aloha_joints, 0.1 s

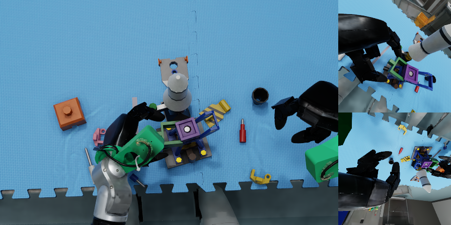R joints -31 -73 31 24 5 -41 22, 285 -209 188, -14 34 -93, 67 72 16, 26, tips -3 66 134, -3 99 132, -43 38 56. L joints -15 3 -10 -5 33 37 -22, 314 26 100, 0 -75 -66, -100 -2 2, 67, tips 6 -47 136, 3 -121 138, -37 -38 67. Camera 79 29 1040, 29 -2 -96, -7 -100 0
[-0.262, 0.056, -0.180, -0.084, 0.575, 0.639, -0.378, 0.64, 0.006, -0.047, 0.136, 0.003, -0.121, 0.138, -0.037, -0.038, 0.067, -0.533, -1.280, 0.535, 0.410, 0.085, -0.718, 0.380, 0.24, -0.003, 0.066, 0.134, -0.003, 0.099, 0.132, -0.043, 0.038, 0.056]

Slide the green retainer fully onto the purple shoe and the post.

[-0.249, 0.080, -0.147, -0.091, 0.546, 0.604, -0.392, 0.70, 0.006, -0.047, 0.136, 0.004, -0.121, 0.138, -0.037, -0.038, 0.067, -0.533, -1.280, 0.535, 0.410, 0.085, -0.718, 0.380, 0.30, -0.002, 0.067, 0.134, -0.003, 0.099, 0.132, -0.043, 0.038, 0.056]
